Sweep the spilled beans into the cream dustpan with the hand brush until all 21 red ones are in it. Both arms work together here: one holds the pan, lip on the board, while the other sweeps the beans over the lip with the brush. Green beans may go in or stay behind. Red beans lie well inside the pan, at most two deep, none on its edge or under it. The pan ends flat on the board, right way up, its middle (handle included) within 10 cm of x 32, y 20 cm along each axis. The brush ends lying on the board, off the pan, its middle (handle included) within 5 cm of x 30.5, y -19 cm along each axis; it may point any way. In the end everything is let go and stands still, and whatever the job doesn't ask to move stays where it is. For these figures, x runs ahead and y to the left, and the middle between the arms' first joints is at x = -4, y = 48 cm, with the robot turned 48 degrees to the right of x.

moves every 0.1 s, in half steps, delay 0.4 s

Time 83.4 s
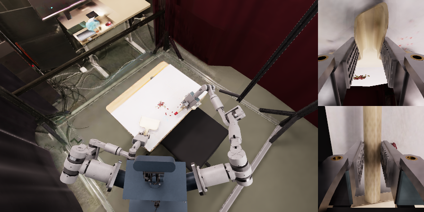C561 R551831429462592496436477573019e613749367 L472837376517575563404499527025e387785336

hold
hold
hold
hold
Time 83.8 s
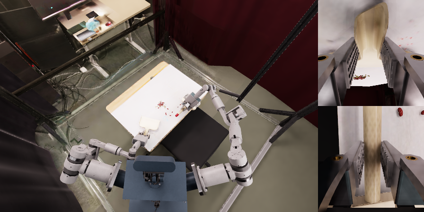C561 R551831426461592493431476568019e615748367 L472837376517576563404499527025e387785336

hold
R500506500
R500510500
R498518499
R498524499500498500490
R498526499
R500526500
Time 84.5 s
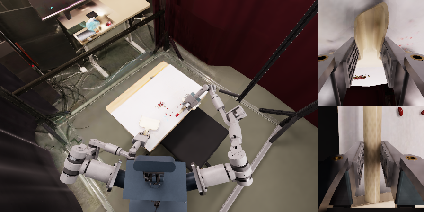C561 R552831427461592493430475567019e614748367 L472837376517576563404499527025e387785336

R501520498499500502522
R499516497501500503522
R500508500500500500520
R501504498500500500506
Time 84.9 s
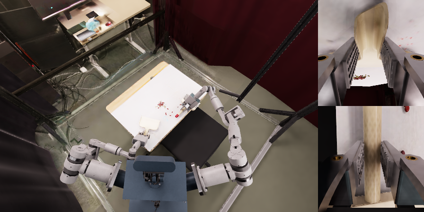C561 R551836427461592493430475567019e612749367 L472837376517576563404499527025e387785336

R498500499505502493500
R499502497507504488500
R496502494514504480500
R494504493519506473500
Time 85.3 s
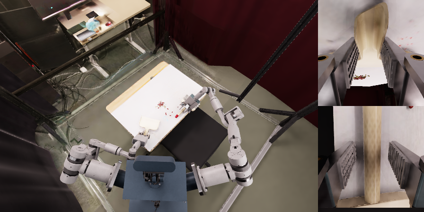C561 R551838427460591493430474566039e612750366 L472837376517576563404499527025e387785336

R493502491521506472500
R491498490521506472500
R491496490520504471500
R490494492520504471500
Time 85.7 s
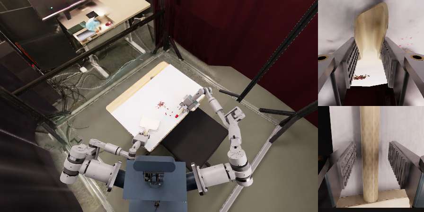C561 R550838427471596502430477567039e614751365 L472837376517576563404499527025e387785336

R488494491521504472500
R488496491520504469500
R486496491520502469500
R482496491521502472500
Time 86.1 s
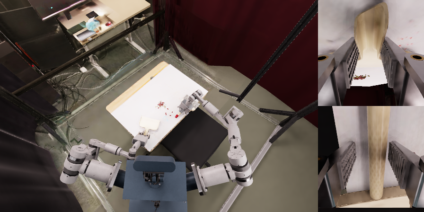C561 R550839425493598517429483569039e612751365 L472837376517576563404499527025e387785336

R486498491521502472500
R486498491520502471500
R486498491520502471500
R485500490520502471500
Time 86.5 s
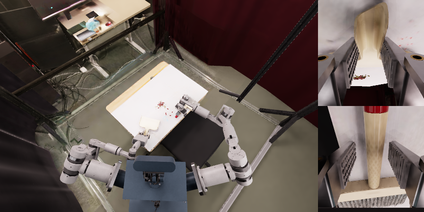C561 R549838423516593532428488569039e601751366 L472837376517576563404499527025e387785336

R485500488520500469500
R485500488520500471500
R487502489518500475500
R489504489516500476500
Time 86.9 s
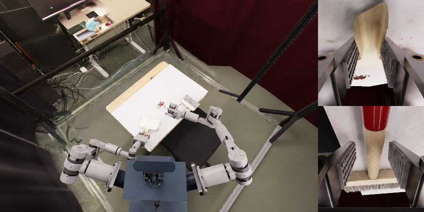C561 R547837422536581545428493569039e586753364 L472837376517576563404499527025e387785336

R490510492509500486461
R491514495504500495461
R498510499501500498473
R501506498500500500480
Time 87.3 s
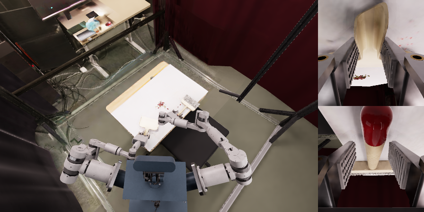C561 R546837420552565556428499569039e569756359 L472837376517576563404499527025e387785336

R500502500500500500480
R502500501500500500480
R501498498
R501496498
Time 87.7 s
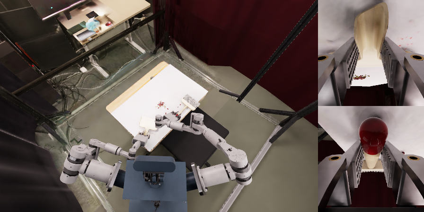C561 R544838420555560558427499569021e562756355 L472837376517576563404499527025e387785336

R500486500
R499478502
R499474502
R499472502
R501478503
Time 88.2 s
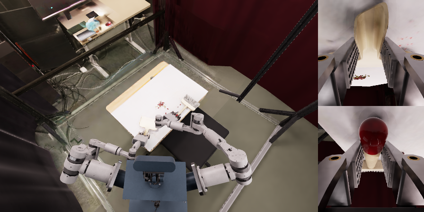C561 R544838419554561558427499569021e563756356 L472837376517576563404499527025e387785336

R501484503
R500492500
hold
hold
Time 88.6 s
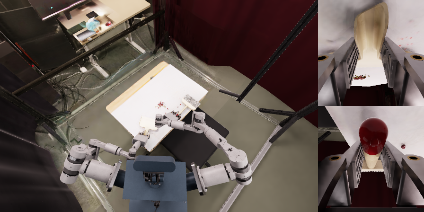C561 R544834419554561557428500569021e565755357 L472837376517576563404499527025e387785336

hold
R483478523502500507490e496484509
R433420575507500526490e491446529
R377344627516498547490e486402548
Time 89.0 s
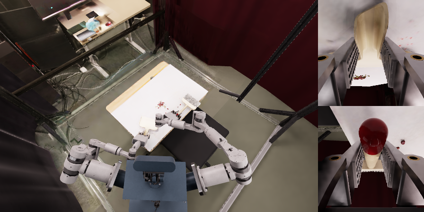C561 R544832419554561558428500569021e565752359 L472837376517576563404499527025e387785336

R347280645520494559490e485376552
R354264626522492555490e487380540
R401324580517494539490e491416524
R461424530507496515490e498464510
R496486505
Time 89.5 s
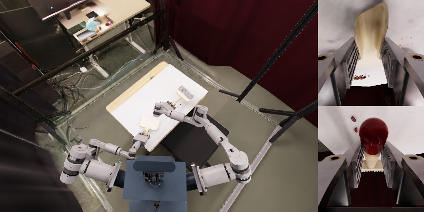C561 R526811437538568563429478567021e564742364 L472837376517576563404499527025e387785336

hold
hold
hold
hold
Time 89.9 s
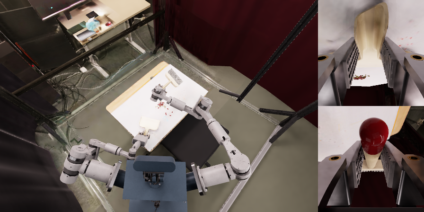C561 R508782451519569570434456561021e562726369 L472837376517576563404499527025e387785336

R500500500511532534490 L511500506
R500500500519566567490 L522500510
R499502497521572574490 L527500513
R497504497521572574490 L527500513
R499504497520572576490 L527498513
R499504497520572576490e493524489 L525498512
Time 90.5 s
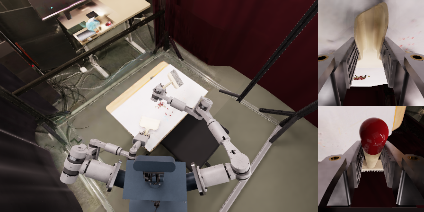C561 R510781452520568571456442568021e562728369 L473837376517576563404499526025e388785336

R499504497519570574490e493518491 L525498512
R498502499519566569490 L525500512
R498502499512542543490 L516500508
R499504497509538540490 L514498508
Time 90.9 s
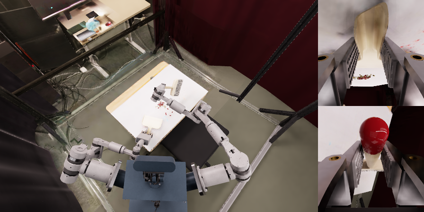C561 R510781452520568571535428560021e560736366 L478837379517576563404499526025e393785338

R500500500514548552490 L516498508
R499502497514544548490e500508496 L519500507
R499504497512542543490e500500500 L517500506
R500500500511540538490 L514498508e513488518
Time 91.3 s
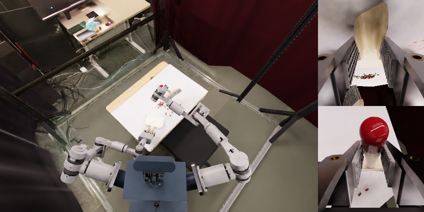C561 R510782451520568570582449526021e558739364 L483837381517576563404499527025e397784339

R498500499509536538490 L512500507e512486519
R496502499508532535490 L512498507
R500502500506518519490e506494507 L507498503
R501506498502504505490e512486513 L506500502
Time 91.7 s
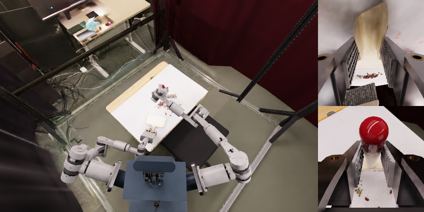C561 R510783451520568570598480491021e557742362 L486837382517576563404499527025e400784340

R502506501 L505500504
R502508501 L507498503498500499490e507490515
R500508500 L507500503e506488517
R500508500e505486508 L505498504
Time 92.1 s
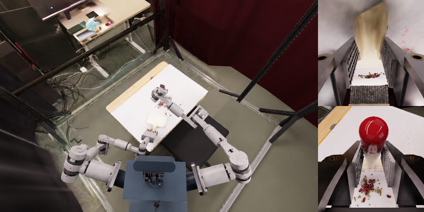C561 R509783451519569570596500473021e556743361 L488837383517576563404499527025e403782343

R500506500e507482511 L503498503
R501502503 L503500503
R499502502 L504500501
R500504500
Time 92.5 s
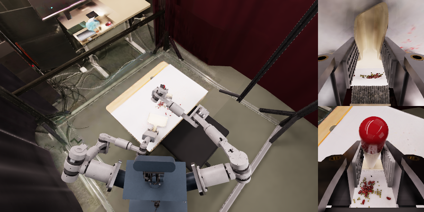C561 R509784451519569570596500473021e558742362 L490837383517576562404500527025e404781345

R500504500e503486508 Le503490514
R500506500e505484508 Le503488516
R501502503
R502504501
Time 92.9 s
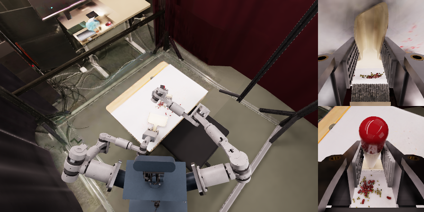C561 R509785451519569570596500473021e559741364 L490837384517576563404499527025e404780345

R500504500
R500504500
R500504500e502486505
R500506500e503484508 Le503488514
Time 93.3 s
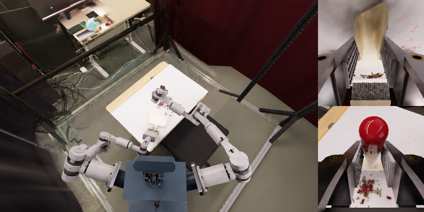C561 R509787451519569570596500473021e560739365 L490837384517576562404499527025e405779347

Le503488516
hold
hold
hold
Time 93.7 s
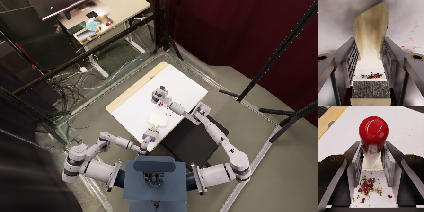C561 R509788451519569570596500473021e560738365 L490837384517576562404499527025e405779347

hold
R504506500
R509510499
R513516499
R516520497
R509518488
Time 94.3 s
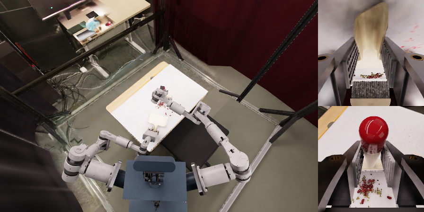C561 R509788451519569570596500473021e561738365 L490837384517576562404499527025e405778349

R499512480e506500502
R494506476e503494503
R493502474
R493502474
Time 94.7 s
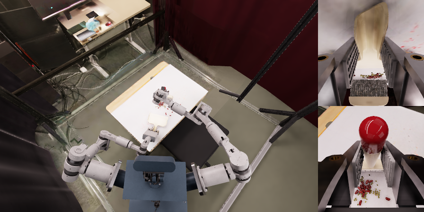C561 R511790450519568571596500474021e563739366 L490837384517576562404499527025e405778349

R491502473
R494502483
R496502483
R494500476e499492502
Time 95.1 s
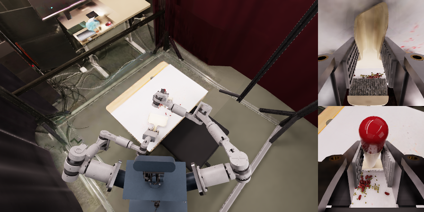C561 R510791446519568571596500474021e564740366 L490837384517576562404499527025e405778349

R496500483e499488504
R495498485
R494502476
R494502483
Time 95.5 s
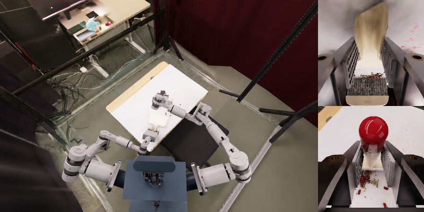C561 R509791442519568571596500474021e564741365 L490837384517576562404499527025e405778349

R493502485
R494500476
R494500483e497488503
R493502485e496486505
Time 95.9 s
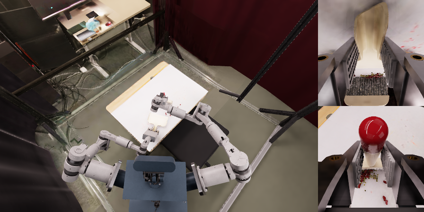C561 R509791438519568571596500473021e564740366 L490837384517576562404499527025e405778349

R493500478
R496500483
R494500483
R494500476
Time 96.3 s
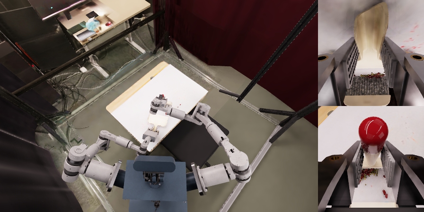C561 R507791434519568571596500474021e563740365 L490837384517576562404499527025e405778349

R494502483
R496502483
R494500476e493488502
R493500485e494484504
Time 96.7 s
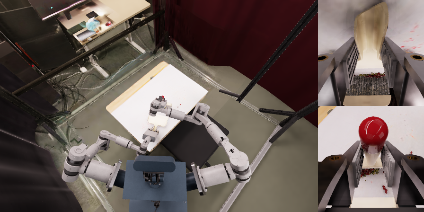C561 R506791430520568571596500473021e563739365 L490837384517576562404499527025e405778349

R495500485
R494500476
R494500483
R493500485
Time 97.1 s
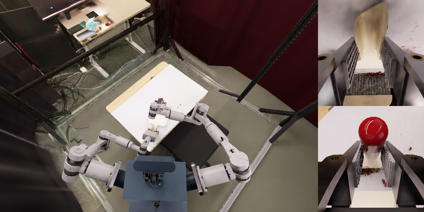C561 R505791426519568571596500474021e562739365 L490837384517576562404499527025e405778349

R493500478
R496502483
R494502483e493488502
R492500476e489486500
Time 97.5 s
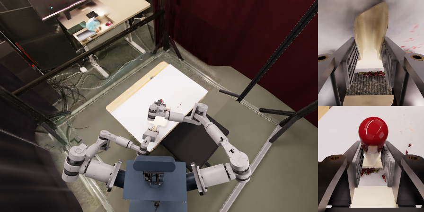C561 R504791422519568571596500473021e561738365 L490837384517576562404499527025e405778349

R495498485
R495500485
R494500476
R494502483
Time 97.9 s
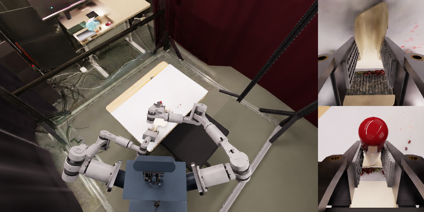C561 R503791418519568571596500473021e559738364 L490837384517576562404499527025e405778349

R494502483
R494500476e488490498
R492498476e489484500
R493496480497500501490
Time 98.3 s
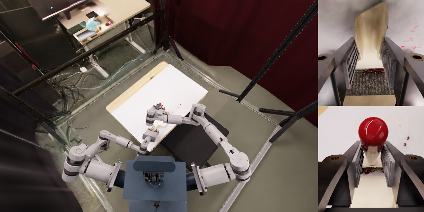C561 R502791414519568571596500473021e558737364 L490837384517576562404499527025e405778349

R494494483495500502490
R494494483493500502490
R494496483494500500490
R494498481496500500490
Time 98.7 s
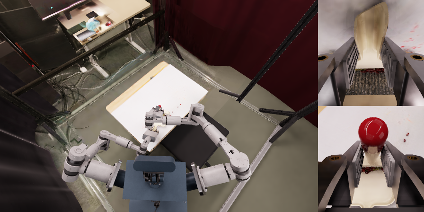C561 R501792410519568570596500473021e556736364 L490837384517576562404499527025e405778349

R493498478
R492500476497500501490e491486501
R491500473e491484501
R492496476497500501490
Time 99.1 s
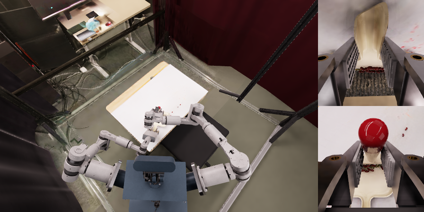C561 R500791407519571567596499473021e555736363 L490837384517576562404499527025e405778349

R492498476
R492498476
R493492485
R496482494
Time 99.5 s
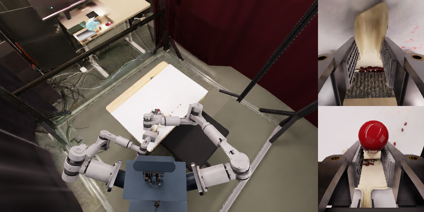C561 R499791402519573566596499473021e554734363 L490837383517576562404499527025e405778349

R499476497e497472507
R499474497e497468507
R498474495504500500490
R495476485506500500490
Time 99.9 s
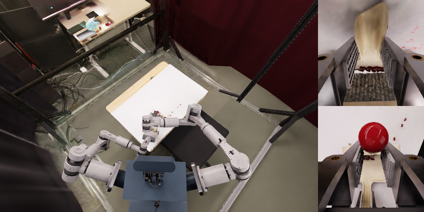C561 R497790397519573565596500473021e552733362 L490837383517576562404500527025e405778349

R495486490
R495486492503500499490
R496482488
R495476490e489470500
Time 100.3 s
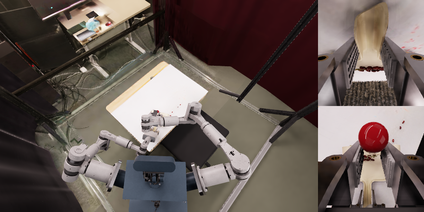C561 R497784396519573566596500473021e551729363 L490837383517576562404500527025e405778349

R498472493503500499490e494466504
R498472499
R498480499
R500490500
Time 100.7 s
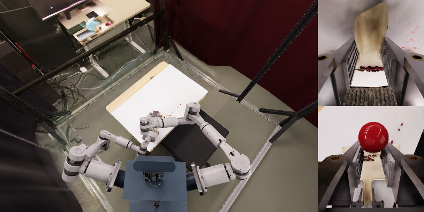C561 R496781393519571567596500473021e548727362 L490837383517576562404500527025e405778349

hold
hold
hold
R499506513496500500490e509502505
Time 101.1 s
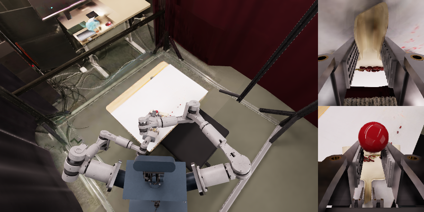C561 R496777393519571568596500473021e547722362 L490837383517576562404500527025e405778349

R501518543487500501490e523508513
R509528585477502504490e541516522
R523536614474502507490e554520527
R535540622476502508490e558520526
R544536609482504508490e550516521
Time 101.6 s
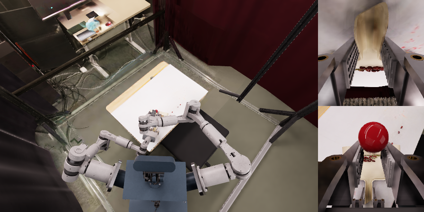C561 R495777395518572567597500474021e549722363 L490837383517576562404500527025e405778349

R535522571489504507490e534510513
R517510528e513504505
R505502504
hold
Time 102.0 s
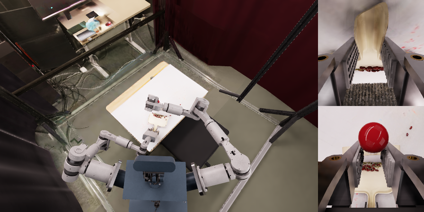C561 R499784418515583553597499474021e558726368 L490837383517576562404500527025e405778349

hold
hold
hold
R498506499
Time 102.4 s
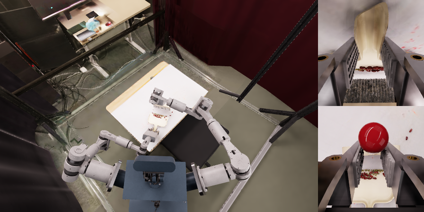C561 R503787424514585550596500473021e562727369 L490837383517576562404500527025e405778349

R498512499
R498522499501500498490
R498526499
R497524492
R496520488
R494512481
R493506474e499494502
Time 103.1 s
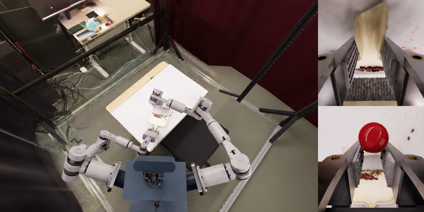C561 R502789424514585551596500473021e561728369 L490837383517576562404500527025e405778349

R492502471e499490502
R493500474
R491500473
R491502473
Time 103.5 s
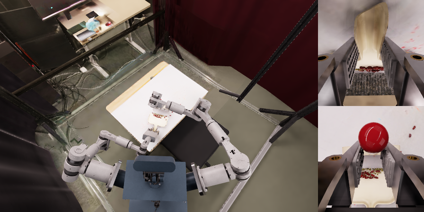C561 R501791422514585551596500473021e561730368 L490837383517576562404500527025e405778349

R491502473
R491500473
R492498476e497490501
R493498478497498501490e500484504
